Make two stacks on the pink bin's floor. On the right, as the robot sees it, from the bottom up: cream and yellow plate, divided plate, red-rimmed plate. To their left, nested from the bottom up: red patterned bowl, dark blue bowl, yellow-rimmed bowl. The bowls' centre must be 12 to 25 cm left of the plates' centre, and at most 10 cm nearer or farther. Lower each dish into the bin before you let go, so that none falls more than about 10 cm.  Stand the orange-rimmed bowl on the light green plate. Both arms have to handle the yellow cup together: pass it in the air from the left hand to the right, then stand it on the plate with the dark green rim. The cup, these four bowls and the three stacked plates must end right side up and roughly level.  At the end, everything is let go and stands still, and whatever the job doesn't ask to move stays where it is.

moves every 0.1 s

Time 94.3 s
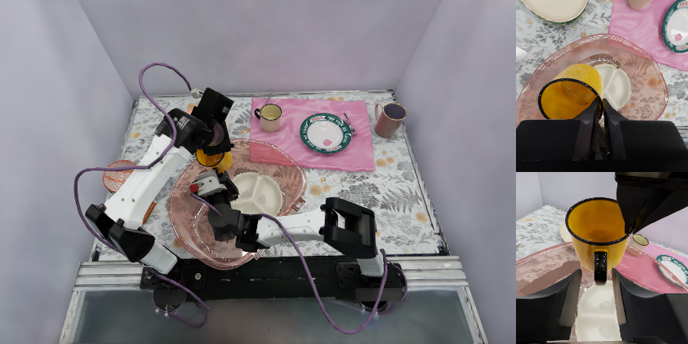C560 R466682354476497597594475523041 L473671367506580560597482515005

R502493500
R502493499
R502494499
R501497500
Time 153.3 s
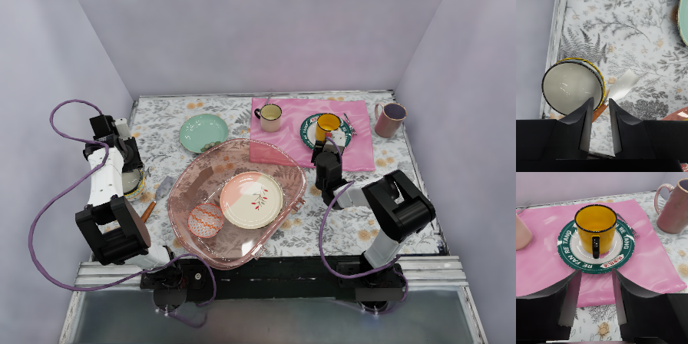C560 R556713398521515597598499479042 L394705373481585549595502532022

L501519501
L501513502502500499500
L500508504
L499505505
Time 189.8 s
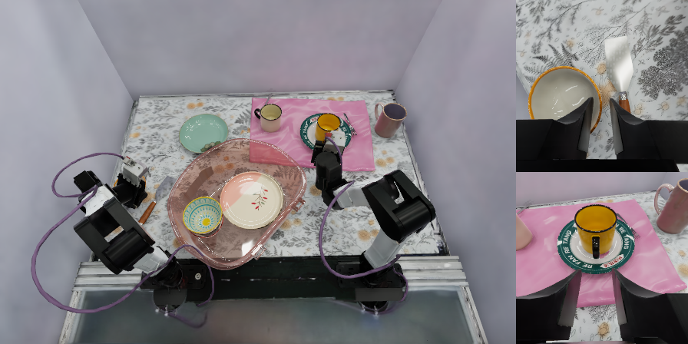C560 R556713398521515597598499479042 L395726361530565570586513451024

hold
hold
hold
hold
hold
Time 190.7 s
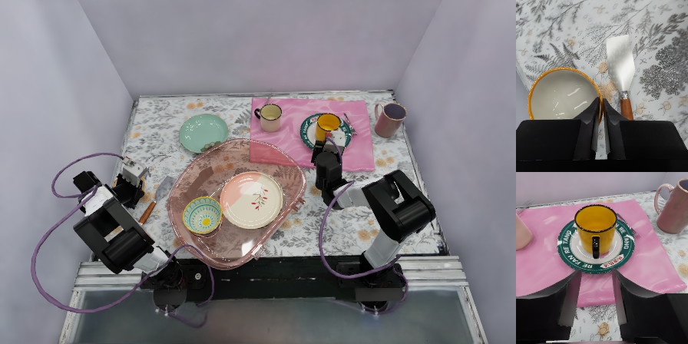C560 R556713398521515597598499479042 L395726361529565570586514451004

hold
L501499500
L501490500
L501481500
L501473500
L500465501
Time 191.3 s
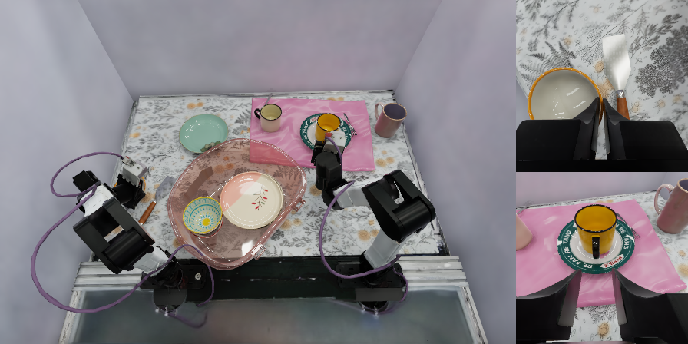C560 R556713398521515597598499479042 L396725359531566568587509451004

L497466504503500502497
L495469506505500504497
L495476506505500504497
L495479506505500504497
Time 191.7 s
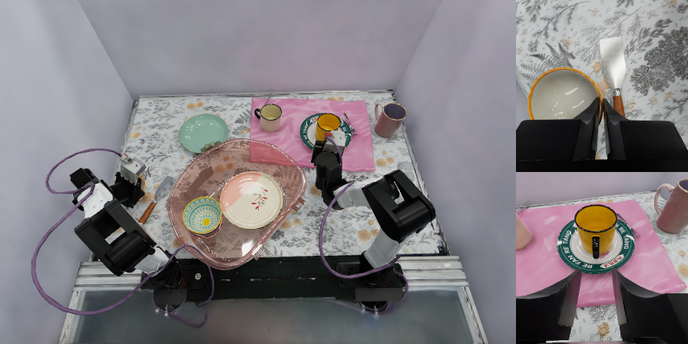C560 R556713398521515597598499479042 L397722359532567567587507451004

L494480508505500504497
L493479509506500505497
L493480509506500505497
L495485506505500504497
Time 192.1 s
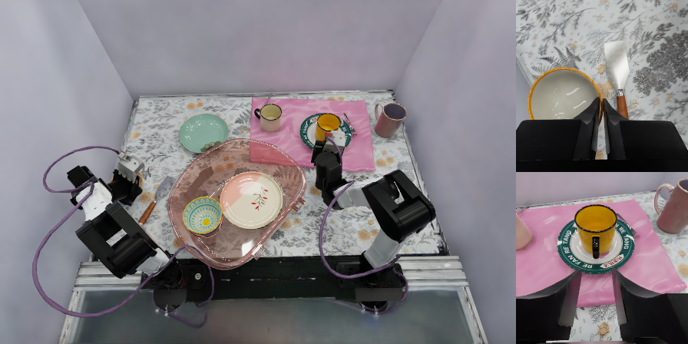C560 R556713398521515597598499479042 L395718360530566569587512451004

L498493504
hold
L500501502
L500501502
L500501502
L500501501
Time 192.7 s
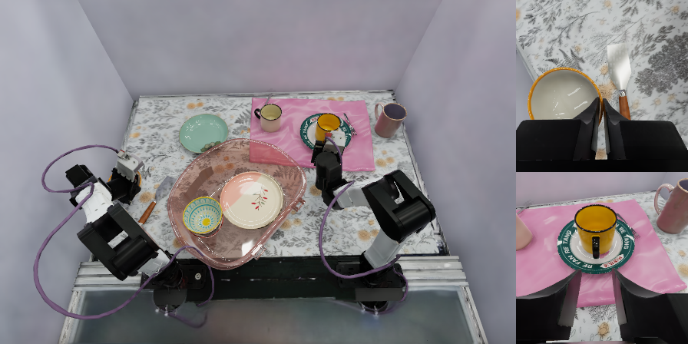C560 R556713398521515597598499479042 L395717360529565570587514452004

hold
hold
L501502501
L501502500
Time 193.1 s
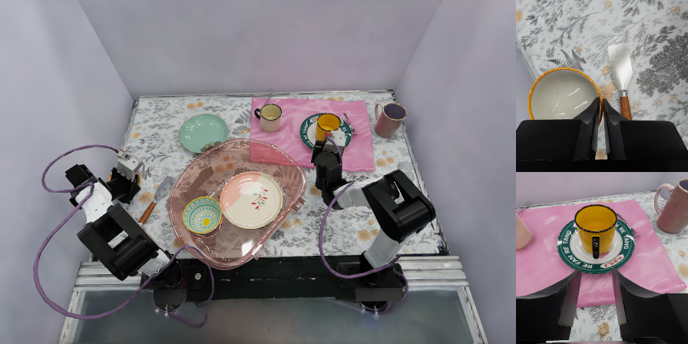C560 R556713398521515597598499479042 L395716361528565571586515452004

L501502500
L501502499
L502502499
L512500509
L523498519500502498497
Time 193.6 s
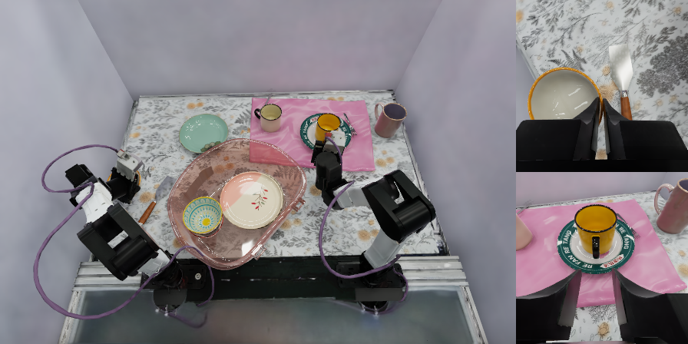C560 R556713398521515597598499479042 L396716362529564571586514452004

L531497527501502498497
L534497530501502499497
L529497529501499500497
L526497528501497501497
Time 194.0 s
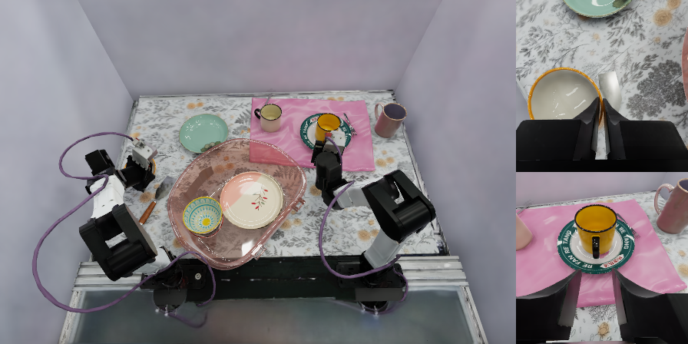C560 R556713398521515597598499479042 L408714372536561570583513446004

L525497528501497501497
L524497530501497502497
L523497531501497502497
L522496534502496502497
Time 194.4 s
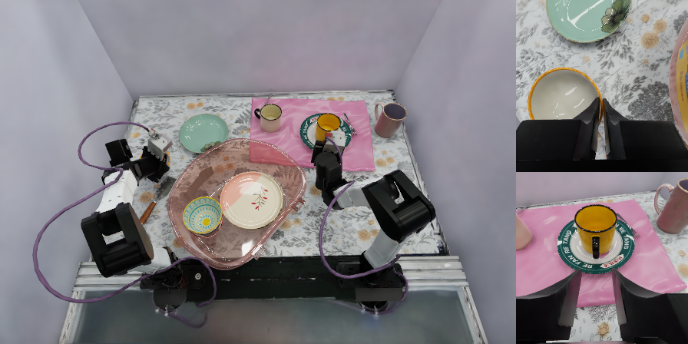C560 R556713398521515597598499479042 L419714379540561568581511443004

L521492537504496503497
L520487540506496503497
L521485543508496504497
L522486543509496503497
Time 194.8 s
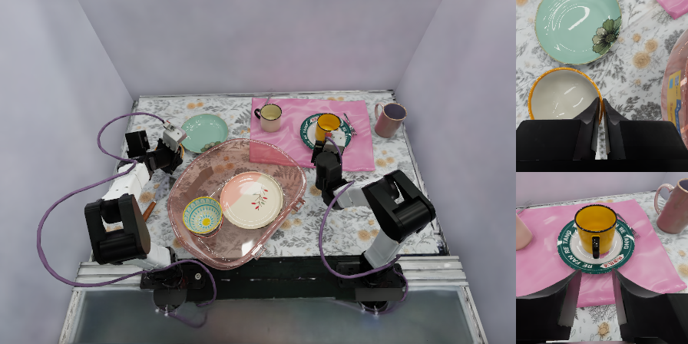C560 R556713398521515597598499479042 L429714387543560567580509441004

L523488543509496503497
L522489544508497503497
L521487547508496504497
L520485549508496504497
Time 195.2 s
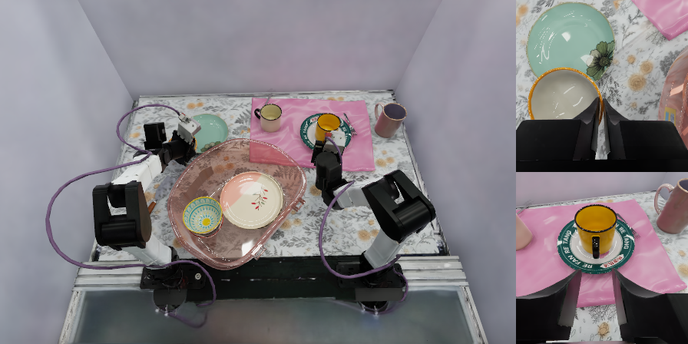C560 R556713398521515597598499479042 L439716397545559567579509439004

L519484550507496504497
L518484550506497504497
L517487550503497505497
L517490548501498505497
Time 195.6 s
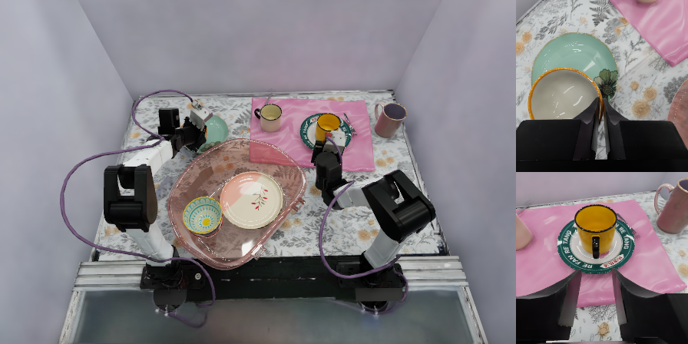C560 R556713398521515597598499479042 L448714410546558567577511437004

L510493532500497505497
L507503524497497506497
L504511517494497506497
L504513520494498507497
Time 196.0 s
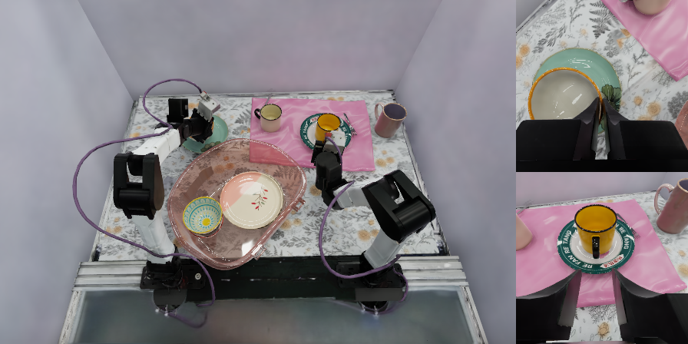C560 R556713398521515597598499479042 L452716418547562563576509435004

L502509515496498506497
L498508508498498506497
L495506504500497506497
L495505506502497506497
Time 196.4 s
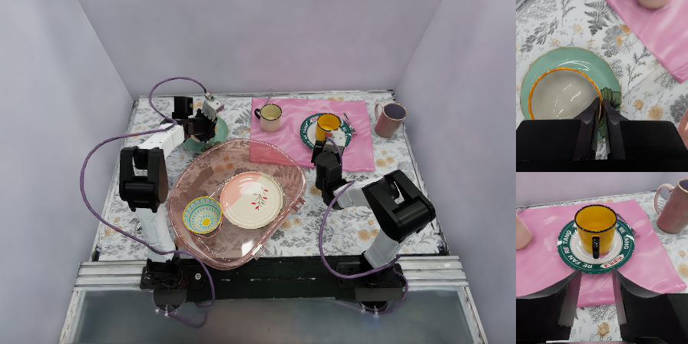C560 R556713398521515597598499479042 L453720419546566559575506434004

L495506507502498506497
L495507507502498505497
L496508507502498505497
L496507508503498505497
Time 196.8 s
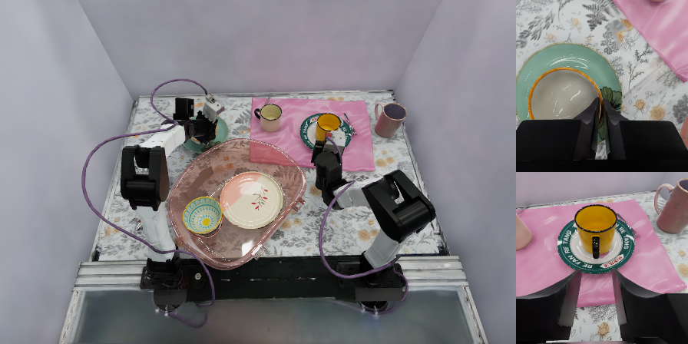C560 R556713398521515597598499479042 L453723419546567558575505434004

L496506508503498505497
L496506507503498505497
L496505506502498505497
L496505504502498505497
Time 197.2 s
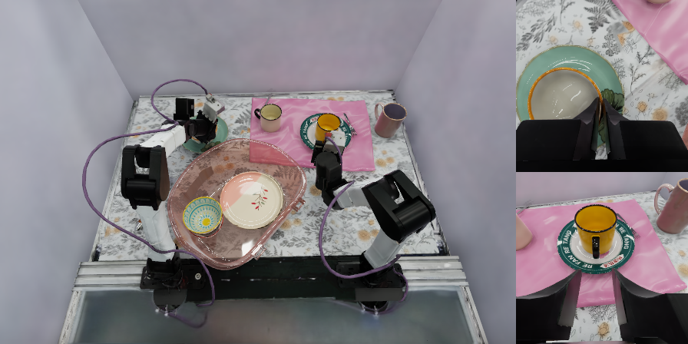C560 R556713398521515597598499479042 L453723420546566559575506434004

L496505504502498505497
L495505504502498505497
L496505504502498505497
L496505503501498505497
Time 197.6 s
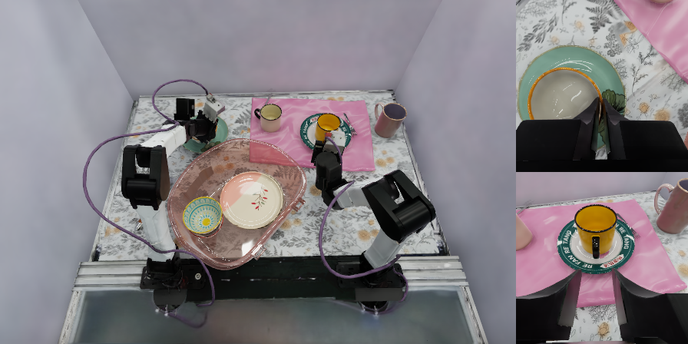C560 R556713398521515597598499479042 L453723421544567560575508435004

L496504502501499504497
L497503500
L497502500
L498502499
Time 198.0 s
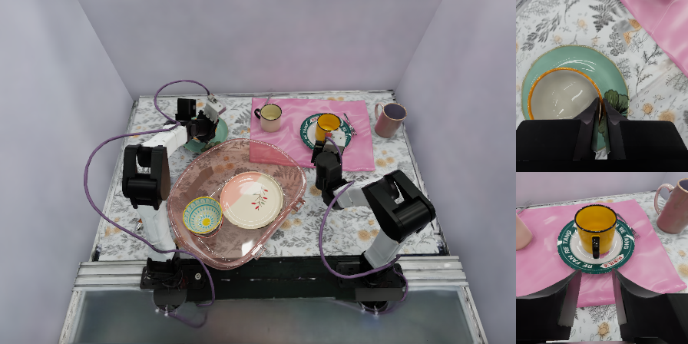C560 R556713398521515597598499479042 L452724421542567561576511435004

L499501499
L499501498
L500501498
L500501498
L500501498
L500501498
